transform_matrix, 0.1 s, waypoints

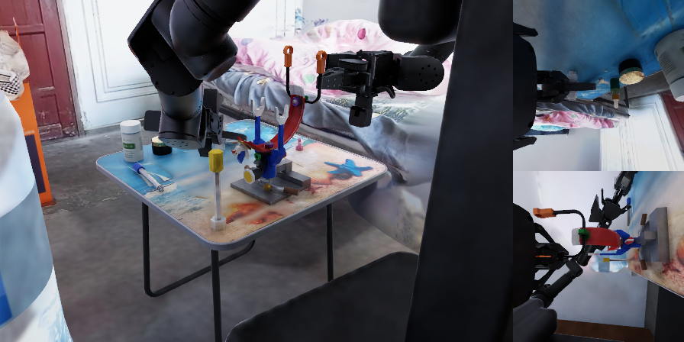R 294 -109 237, 1 100 2, -100 1 0, 5. L 567 -10 70, 57 -68 -46, 28 -37 89, 18. Camera -349 657 461, 69 -61 -40, -66 -75 0
right matrix: -0.003 -1.000 0.007 0.294 0.018 0.007 1.000 -0.109 -1.000 0.003 0.018 0.237; gripper: 0.005
left matrix: 0.769 0.283 0.572 0.567 0.638 -0.368 -0.676 -0.010 0.019 0.886 -0.464 0.070; gripper: 0.018

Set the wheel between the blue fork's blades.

right matrix: -0.002 -1.000 0.007 0.294 0.017 0.007 1.000 -0.108 -1.000 0.002 0.017 0.238; gripper: 0.000
left matrix: 0.772 0.278 0.571 0.566 0.635 -0.368 -0.679 -0.011 0.021 0.887 -0.461 0.069; gripper: 0.000
